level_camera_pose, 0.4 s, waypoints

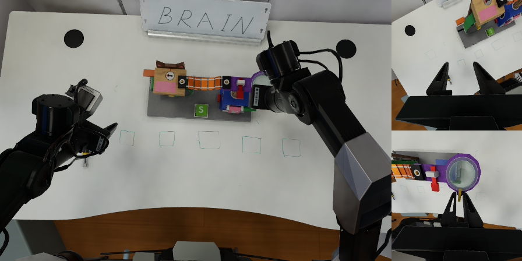R 162 770 204, -10 97 23, 99 11 -6, 19. L -210 746 150, 26 83 50, 89 0 -46, 60. Camera 951, 0 99 17, 100 0 0
R541693301490597523599511494019 L448686288526583550589500454060

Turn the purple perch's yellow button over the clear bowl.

R541687299491597522599511494020
